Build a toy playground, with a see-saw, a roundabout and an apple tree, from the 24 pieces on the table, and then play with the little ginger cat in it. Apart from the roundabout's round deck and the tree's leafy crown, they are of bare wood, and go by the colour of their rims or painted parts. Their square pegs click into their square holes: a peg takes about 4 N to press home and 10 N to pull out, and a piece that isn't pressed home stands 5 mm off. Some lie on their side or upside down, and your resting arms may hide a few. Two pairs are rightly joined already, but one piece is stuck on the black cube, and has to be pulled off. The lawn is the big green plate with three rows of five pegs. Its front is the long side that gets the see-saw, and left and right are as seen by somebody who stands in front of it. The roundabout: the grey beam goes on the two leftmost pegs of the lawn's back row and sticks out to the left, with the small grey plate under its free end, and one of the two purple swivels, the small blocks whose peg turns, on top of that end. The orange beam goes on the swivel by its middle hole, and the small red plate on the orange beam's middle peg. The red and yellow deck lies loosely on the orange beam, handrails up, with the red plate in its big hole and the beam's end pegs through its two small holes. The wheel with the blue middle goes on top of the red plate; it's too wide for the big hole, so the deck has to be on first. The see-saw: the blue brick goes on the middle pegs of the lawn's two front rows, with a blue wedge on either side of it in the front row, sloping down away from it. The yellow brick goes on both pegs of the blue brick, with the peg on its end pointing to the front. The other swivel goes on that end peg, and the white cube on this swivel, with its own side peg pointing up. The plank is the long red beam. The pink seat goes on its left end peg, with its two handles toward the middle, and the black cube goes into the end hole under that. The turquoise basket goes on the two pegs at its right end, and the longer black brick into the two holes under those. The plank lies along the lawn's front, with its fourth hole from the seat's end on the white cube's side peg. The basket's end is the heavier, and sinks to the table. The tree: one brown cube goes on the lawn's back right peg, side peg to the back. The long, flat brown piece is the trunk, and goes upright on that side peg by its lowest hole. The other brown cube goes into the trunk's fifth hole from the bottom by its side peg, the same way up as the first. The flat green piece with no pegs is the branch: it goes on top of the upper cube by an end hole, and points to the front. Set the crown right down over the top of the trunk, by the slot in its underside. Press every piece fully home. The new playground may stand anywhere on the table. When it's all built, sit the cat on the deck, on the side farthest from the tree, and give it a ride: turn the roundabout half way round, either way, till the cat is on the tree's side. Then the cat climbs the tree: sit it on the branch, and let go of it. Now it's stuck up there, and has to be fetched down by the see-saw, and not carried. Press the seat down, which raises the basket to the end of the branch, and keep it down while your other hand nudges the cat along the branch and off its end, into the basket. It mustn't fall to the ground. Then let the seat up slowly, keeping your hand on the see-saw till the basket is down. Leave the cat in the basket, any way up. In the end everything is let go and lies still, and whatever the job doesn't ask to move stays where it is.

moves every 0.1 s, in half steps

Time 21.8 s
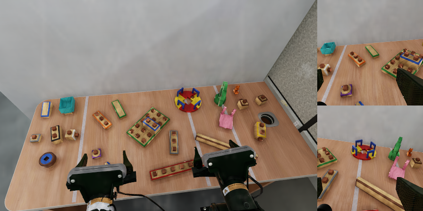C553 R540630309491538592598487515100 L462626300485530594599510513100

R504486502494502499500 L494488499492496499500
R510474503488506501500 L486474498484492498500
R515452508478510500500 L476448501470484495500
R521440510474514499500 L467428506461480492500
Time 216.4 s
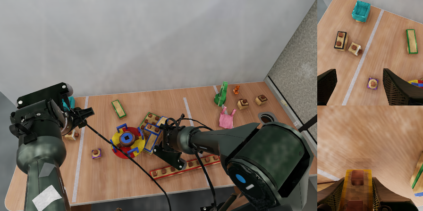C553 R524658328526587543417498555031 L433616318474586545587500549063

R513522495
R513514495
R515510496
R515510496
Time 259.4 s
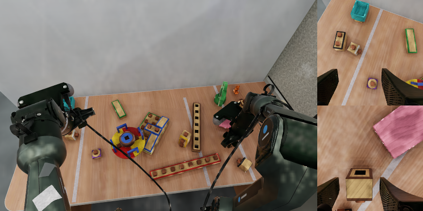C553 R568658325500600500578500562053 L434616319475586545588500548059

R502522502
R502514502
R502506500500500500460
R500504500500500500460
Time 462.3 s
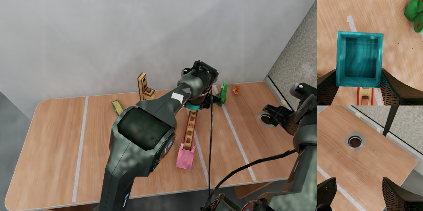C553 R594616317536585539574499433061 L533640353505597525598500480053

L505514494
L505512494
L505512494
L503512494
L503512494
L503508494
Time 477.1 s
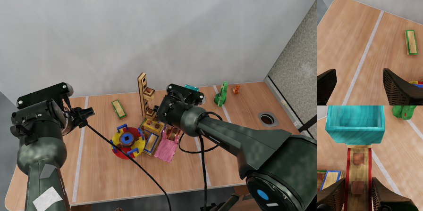C553 R518637337522586546591499459031 L433616319474585545587501549063

R461510488504516498490
R473510493504508498490
R482502498
R488498501
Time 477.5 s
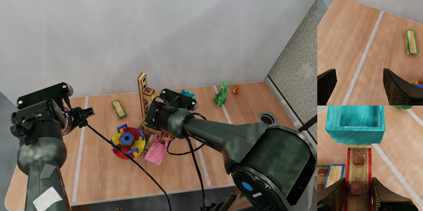C553 R514640335525586545589498454031 L433616319474585545587501549063

R492494501
R494492501
R494490501
R496490502
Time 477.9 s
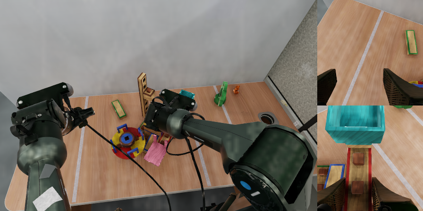C553 R514641335525585546589499454031 L433616319474585545587501549063

R496490502
R494490501
R496490502
R498492502
R500492502
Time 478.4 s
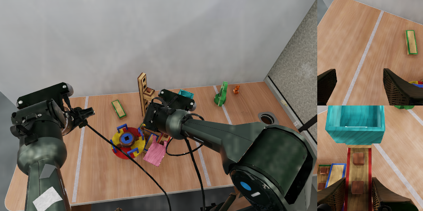C553 R513640335525585546589498455031 L433616319474585545587501549063

R500492502
R500494500
hold
hold
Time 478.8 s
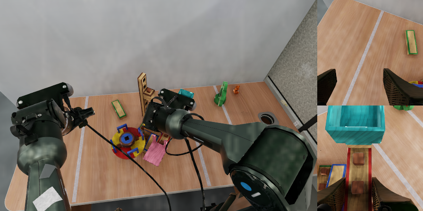C553 R513640336525585546589498455031 L433616319474585545587501549063

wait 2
R498502498
R494502497
R494504497
R496504498
R498506500
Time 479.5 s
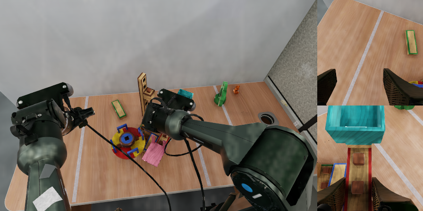C553 R512640335525585547589499454031 L433616319474585545587501549063

R498506500
R500506500
R500506500
R500506500
R500506500
R500506500
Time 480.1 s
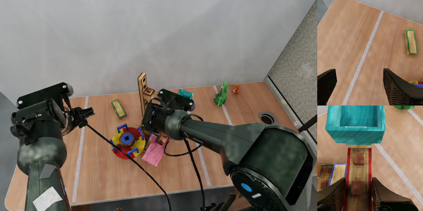C553 R512640335525585547589499454031 L433616319474585545587501549063

R500504498
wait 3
R500504500
R500508500
R500510500
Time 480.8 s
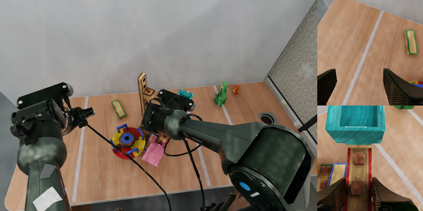C553 R512640335525585547589499454031 L433616319474585545587501549063

R498508500
R500508498
R500508498
R500512496
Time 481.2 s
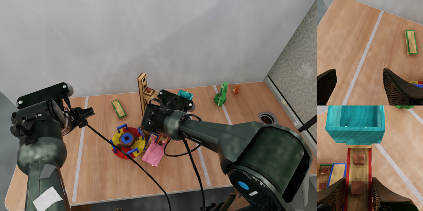C553 R512641335525585547589499454031 L433616319474585545587501549063

R500514496
R500510496
R500506498
R500504498
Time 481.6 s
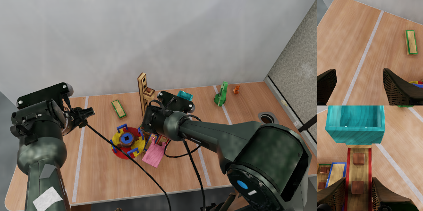C553 R512642335525585547589499454031 L433616319474585545587501549063

R500504496
R500504498
R500504498
R500504498
R500504498
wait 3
R500510496498500500490
R500516496496500500490
R500522496
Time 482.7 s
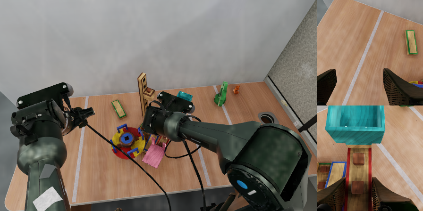C553 R512643335525585547589499455031 L433616319474585545587501549063

R500526496494502499490
R503522494
R505518492
R501516494
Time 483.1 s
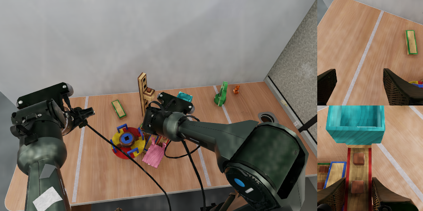C553 R512643335525585547589499454031 L433616319474585545587501549063

R498516496
R498516498
R498516498
R496516496
R497516494
R499516492
R503516490
R503516492
R501516494
R500506496498500500490
R500494500
R500494500
R500496500
R498496500
R498496500
R496496500
R496496500
R498496500
hold
